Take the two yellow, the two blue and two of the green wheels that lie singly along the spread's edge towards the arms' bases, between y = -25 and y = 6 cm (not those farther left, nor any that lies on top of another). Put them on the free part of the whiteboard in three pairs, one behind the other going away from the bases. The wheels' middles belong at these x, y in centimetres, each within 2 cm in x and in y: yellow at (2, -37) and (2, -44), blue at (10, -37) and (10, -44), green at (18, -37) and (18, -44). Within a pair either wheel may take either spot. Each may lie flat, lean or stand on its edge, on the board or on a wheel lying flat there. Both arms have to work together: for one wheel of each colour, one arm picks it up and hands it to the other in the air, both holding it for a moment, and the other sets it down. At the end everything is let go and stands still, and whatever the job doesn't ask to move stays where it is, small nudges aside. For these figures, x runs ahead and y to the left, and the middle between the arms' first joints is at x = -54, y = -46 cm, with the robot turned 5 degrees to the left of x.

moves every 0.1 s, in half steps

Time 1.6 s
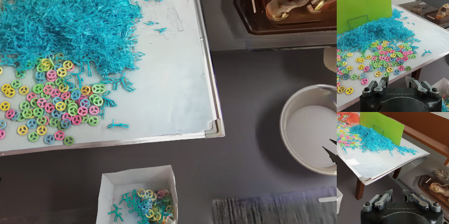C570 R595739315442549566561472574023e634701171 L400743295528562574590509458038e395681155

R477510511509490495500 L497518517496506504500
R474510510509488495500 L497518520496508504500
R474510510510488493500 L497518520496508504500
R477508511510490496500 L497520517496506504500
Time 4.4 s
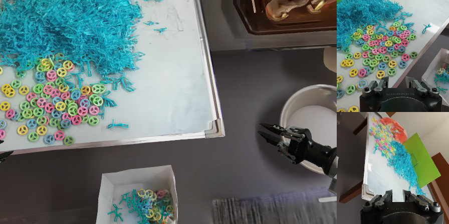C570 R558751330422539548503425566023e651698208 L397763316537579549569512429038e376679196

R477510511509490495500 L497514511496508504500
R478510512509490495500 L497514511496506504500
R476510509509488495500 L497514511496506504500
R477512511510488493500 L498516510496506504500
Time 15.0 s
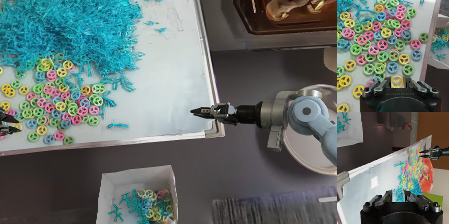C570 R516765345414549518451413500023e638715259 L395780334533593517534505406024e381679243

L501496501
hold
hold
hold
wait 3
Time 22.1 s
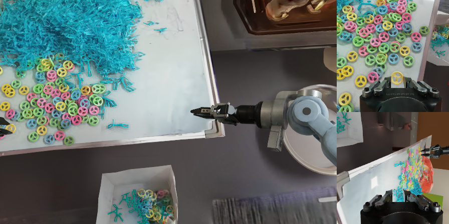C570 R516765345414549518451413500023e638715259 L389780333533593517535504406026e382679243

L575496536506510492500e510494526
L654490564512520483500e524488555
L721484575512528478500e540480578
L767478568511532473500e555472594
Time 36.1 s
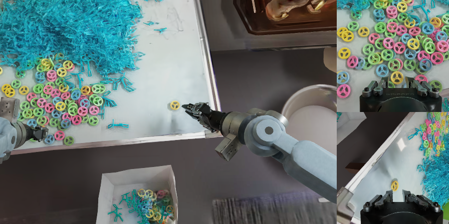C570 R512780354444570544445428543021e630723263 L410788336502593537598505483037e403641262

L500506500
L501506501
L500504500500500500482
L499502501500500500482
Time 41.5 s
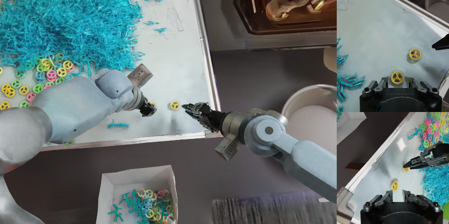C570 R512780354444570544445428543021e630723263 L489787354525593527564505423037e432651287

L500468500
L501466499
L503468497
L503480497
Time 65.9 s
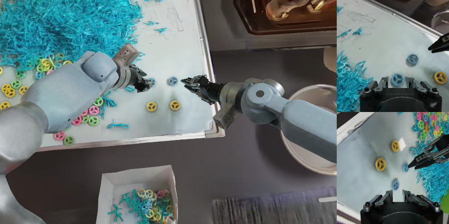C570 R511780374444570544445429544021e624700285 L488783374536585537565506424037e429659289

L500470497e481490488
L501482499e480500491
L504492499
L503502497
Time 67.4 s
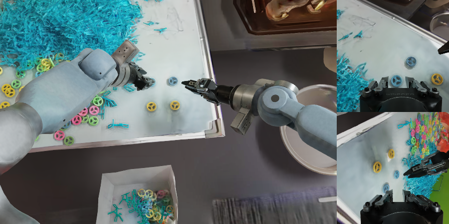C570 R511771367428558539445419519021e631697279 L488780374537585537565505424037e427658287

R520464396514454517500e545482449
R529476391505458514500e540482452
R527482400501466510500e531486460
R519490436498480507500e519490474
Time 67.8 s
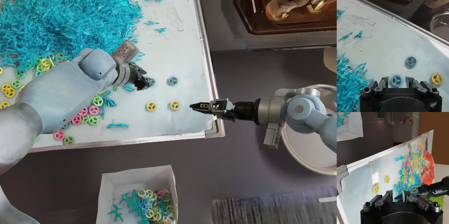C570 R516765348415549520450413500021e638694270 L488780374537585537565505424037e427658287

R507498469497492503500e507496490
R500504489
R499502496
R499500496
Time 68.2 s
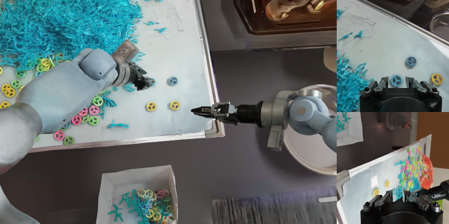C570 R516765345414548518451413500021e639694269 L488780374537585537565505424037e427658287

R499500496
R499500496
hold
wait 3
L480500497501502501500e493494496
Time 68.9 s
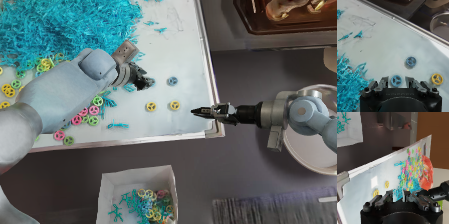C570 R516765345414548518451413500021e639694269 L488780374537585537565505424037e427658287

L430500481504510507500e477476481
L364500452504520516500e457452463
L316502415501524521500e445436444
L300504375494528520500e440430433
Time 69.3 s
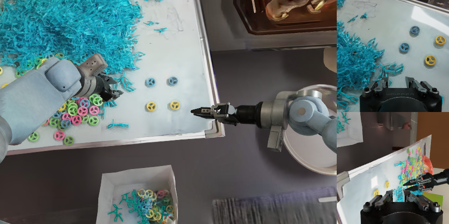C570 R516765345414548518451413500021e639694269 L466780365534587535554513417037e420650281

L313508338487528515500e442436426
L340508326484524509500e447446426
L386506341481520504500e458460438
L433502390487512501500e474476461
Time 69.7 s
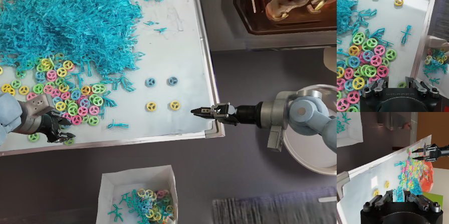C570 R516765345414548518451413500021e639694269 L433782332532593519536507407037e409640267

L475498455494504500500e491488484
L495498489
hold
hold
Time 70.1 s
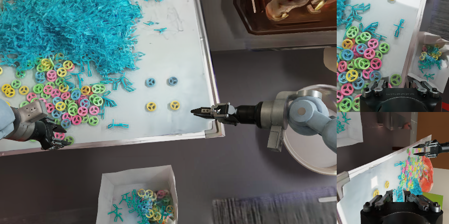C570 R516765345414548518451413500021e639694269 L430781326533593517535504406037e407638265

hold
L499512501
L499524501
L500530500
L500524500
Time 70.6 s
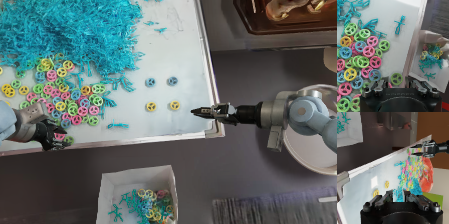C570 R516765345414548518451413500021e639694269 L429785327533593516535504406037e407641266

L500518500
L500518500
L501514501
L501510501
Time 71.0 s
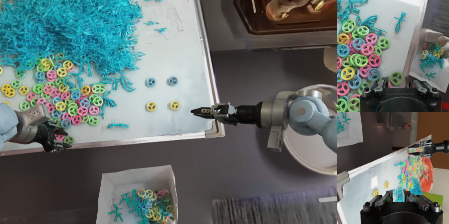C570 R516765345414548518451413500021e639694269 L429788326533593516535504406037e407643268

L501506501
hold
L501502499500500500482
L500502500500500500482
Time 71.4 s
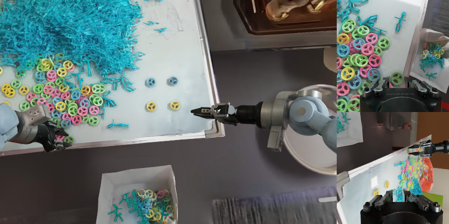C570 R516765345414548518451413500021e639694269 L429789327533593517535504406030e407643268

L500502500500500500487
L501500499500500500493
L501500499500500500493
L500500500500500500493
L500488500
L500476500
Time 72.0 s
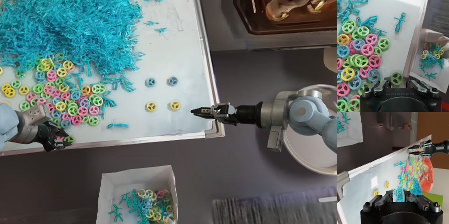C570 R516765345414548518451413500021e639694269 L430788327533593516535504406027e407643268

L500468500
L499470499
L499470499
L497470500
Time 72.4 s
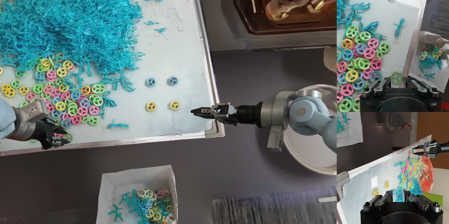C570 R516765345414548518451413500021e639694269 L430782327533593516534505406027e408639265

L497482500
L499494499
L499500496
hold
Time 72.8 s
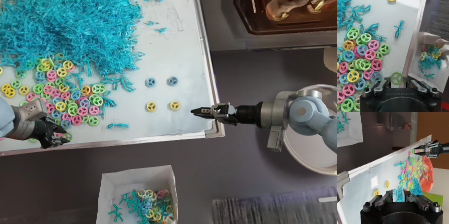C570 R516765345414548518451413500021e639694269 L430780327533593517534505406027e409638266

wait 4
L539496521503506494490e511504514
L651484567508522479490e544518552
L791468597513540458490e581540592
L714476565509528469490e557532564
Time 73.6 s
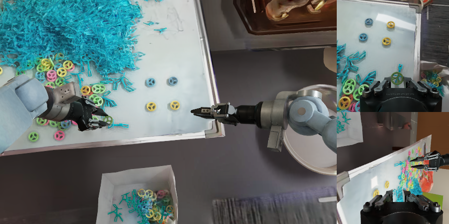C570 R516765345414548518451413500021e639694269 L459776338549586516522505403027e416641274

L741474535507528466490e564542563
L789460522506532453490e577558570
L722468503504528466490e561542550
L611484495501512480490e529528525
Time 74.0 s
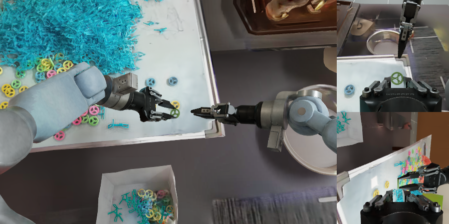C570 R516765345414548518451413500021e639694269 L506770341571570507504505400027e428649285

L547490503500504492490e512514510
L530494497
hold
hold
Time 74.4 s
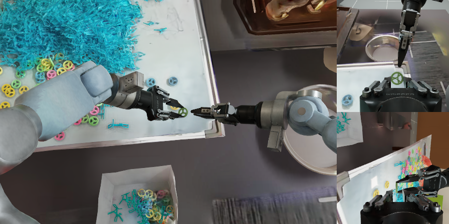C570 R516765345414548518451413500021e639694269 L511769342573568506503505400027e430651286

hold
R496502501
R491504503
R489506502
R493508504
R493508504
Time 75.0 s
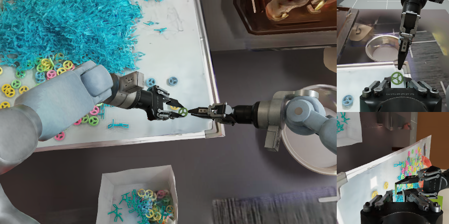C570 R514765345414548518451413500021e638694270 L511769342573568506503505400027e430651286

R493508504
R491508503
R493510504
R493508504e493494512
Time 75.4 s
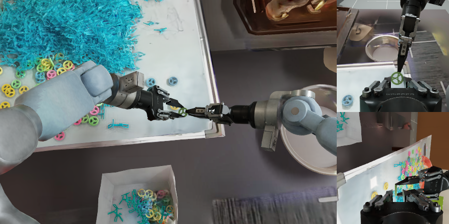C570 R512767345414548518451413500021e637695272 L511769342573568505503505400027e430651286

R493508504e493492512
R493504504
R493504504
R494504505
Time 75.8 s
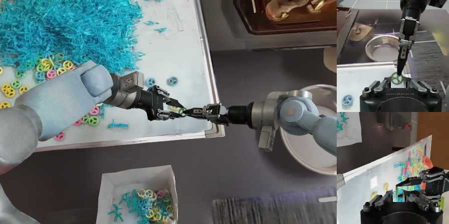C570 R511767345414548518451413500021e636694273 L511769342573568505503505400027e430651286

R496504504500500500478
R498504504500500500478
R500502503500500500487
hold
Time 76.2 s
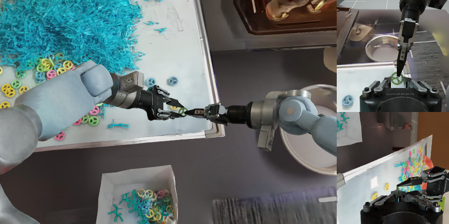C570 R510768346414549517451413500003e636694274 L511769342573568506503505400027e430651286

hold
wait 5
L500502500500500500514
L500502500500500500512
L500500500500500500508
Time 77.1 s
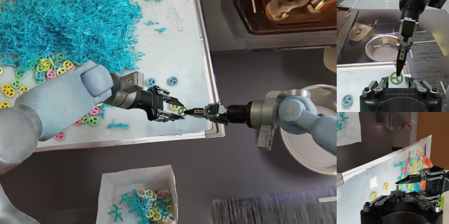C570 R510768346414548517451413500003e636695274 L511769342573568505503505400037e430651286

hold
hold
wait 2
L490492501
L482482501
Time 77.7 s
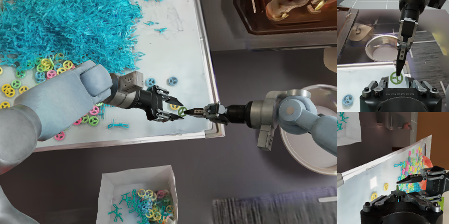C570 R510768346414548517451413500003e636695274 L510768342573568505503505400037e429650286

L477478499
L479478498
L479480498e472496485
L486486500e476502489
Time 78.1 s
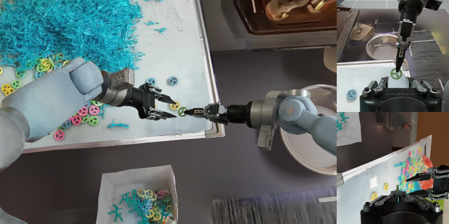C570 R510768346414548517451413500003e636695274 L506764342573568506503505400037e426648283

L499492501
L506498497
L503500497
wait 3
R499506520501506499498e494502505
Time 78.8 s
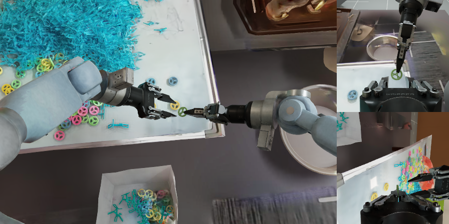C570 R510768347414549518451413500003e635695275 L506764342573568506503505400037e425648283

R494520569499516493498e476510528
R486534628496528487498e449518556
R480536675493540484498e425520575
R481538688489546483498e410518579
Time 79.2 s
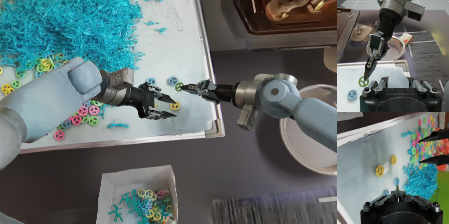C570 R508775368423556531445418514003e627698283 L506764342573568506503505400037e425649283

R482536671485546481498e401514576
R483528640482542484498e405510565
R484518600485534490498e422506548
R491508561490522495498e450502528
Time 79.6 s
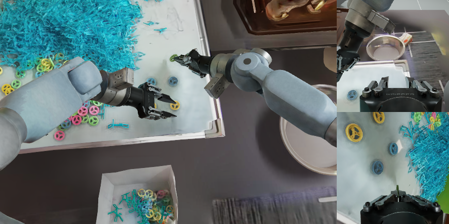C570 R504783396442569543444428541003e608700297 L506764342573568506503505400037e425649283

R498502527496510498498e480500511
R502496511
R498494504
R497494503
